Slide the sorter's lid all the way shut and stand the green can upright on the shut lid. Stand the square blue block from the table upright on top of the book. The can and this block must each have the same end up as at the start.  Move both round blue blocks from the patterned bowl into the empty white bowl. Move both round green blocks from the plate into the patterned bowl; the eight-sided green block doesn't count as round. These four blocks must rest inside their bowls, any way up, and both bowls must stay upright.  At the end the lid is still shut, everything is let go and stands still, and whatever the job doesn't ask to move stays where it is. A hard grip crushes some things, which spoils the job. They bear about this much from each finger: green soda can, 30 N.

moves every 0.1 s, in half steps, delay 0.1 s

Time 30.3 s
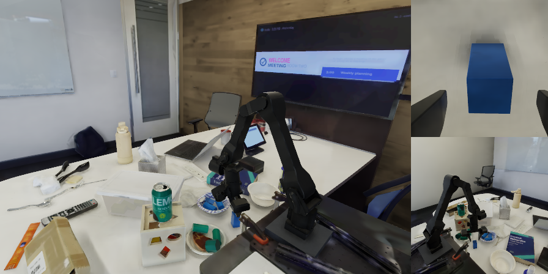C519 R538642435516599501480503598056

R504514499
R505514497
R504512499
R503510499
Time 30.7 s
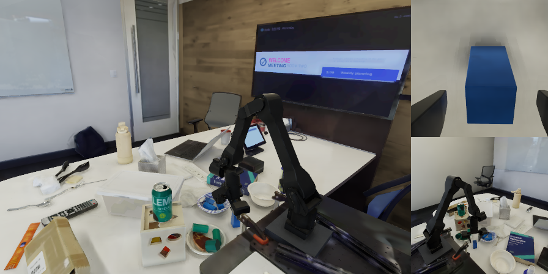C519 R538645435516599501480503598056

R503508499
R503510499
R502510501
R503510499
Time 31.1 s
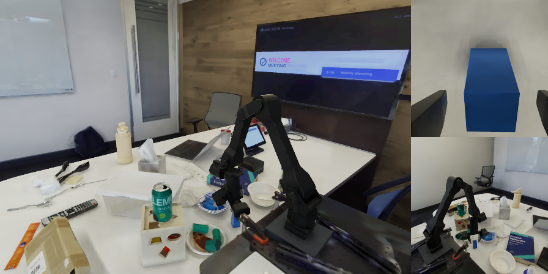C519 R538647435516599501480503598056

R504508499
R502508501
R503510499
R504510499
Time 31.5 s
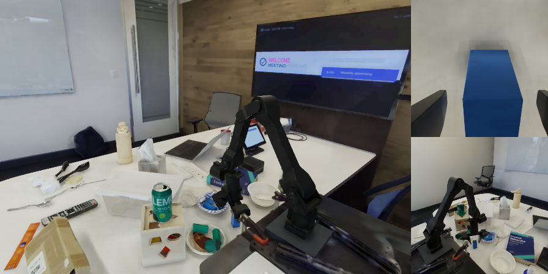C519 R539648435516599501480503598056

R503510499
R504510499
R503506499
hold
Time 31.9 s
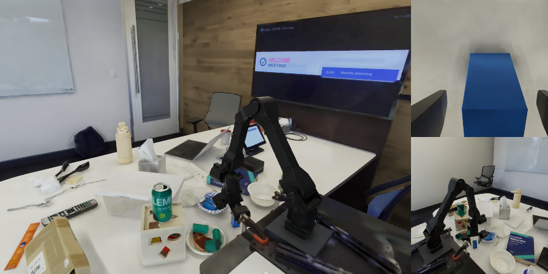C519 R539650435516599501480503598056

hold
hold
hold
R502500501500500500460
R500500500500500500460
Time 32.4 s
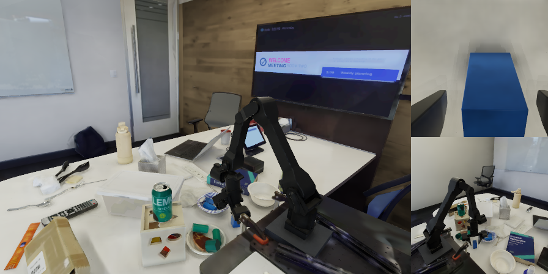C519 R539650435516599500480503598048

R500500500500500500460
R499500502500500500476
R500500500500500500477
R499500502500500500477
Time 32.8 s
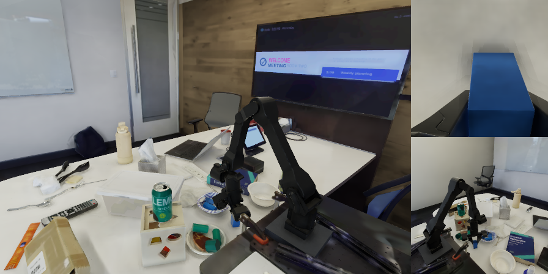C519 R539650435516599500480503598025

R500488500
R500476500
R500470500
R501470498
R500470500
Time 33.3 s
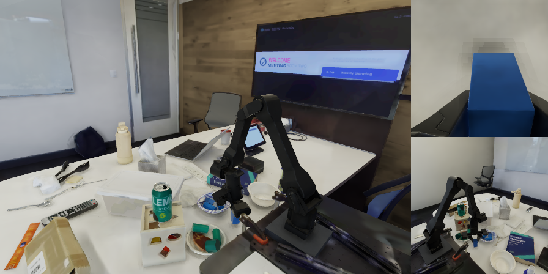C519 R539646435516599501480503598025

R501470498
R500470500
R502470501
R502470501
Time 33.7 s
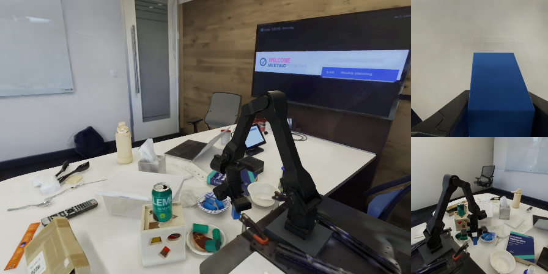C519 R539640435516599501480503598025

R500470500
R500482500
R500494500
hold
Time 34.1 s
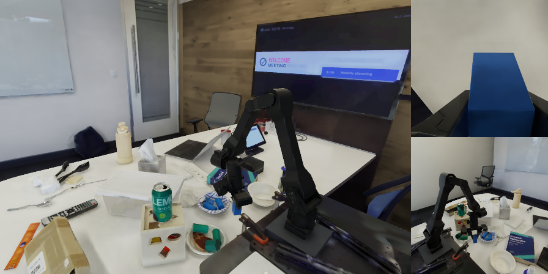C519 R539635435517599500480503598024

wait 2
R498500506
R494500519502496501490
R489498539500490500490
R487496559499486502490
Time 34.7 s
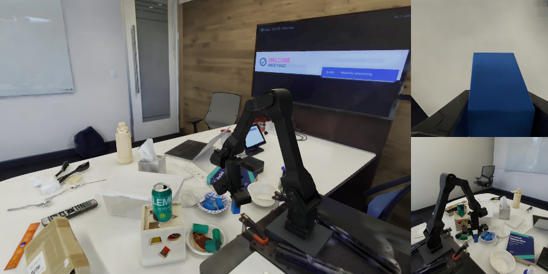C519 R538635437516599501478503598024

R486496580499484502490
R488496593499480502490
R493496605499478502490
R501496612500476500490
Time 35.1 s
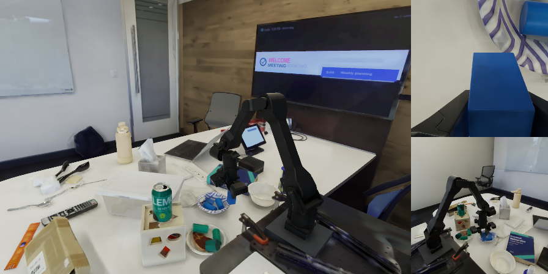C519 R535635454514599502466503594024

R510496617502474501490
R519496616500474500490
R529496615501474498490
R538496609501474498490
